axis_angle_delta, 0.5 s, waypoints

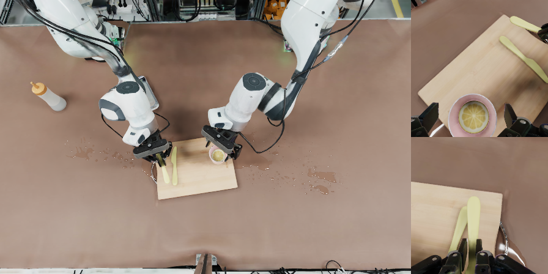R 621 -171 90, 47 17 -87, 33 -94 -1, 13. L 595 48 132, 35 -29 -89, -62 -78 1, 85. Camera 861 26 1043, -34 -2 -94, 0 100 -2

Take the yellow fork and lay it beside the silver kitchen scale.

right position: -3.7 -0.1 3.6; rotation: -0.01 -0.02 1.00 27.0; gripper: 0.0
left position: -0.5 -1.5 0.5; rotation: -0.01 -0.08 -1.00 7.8; gripper: 5.0
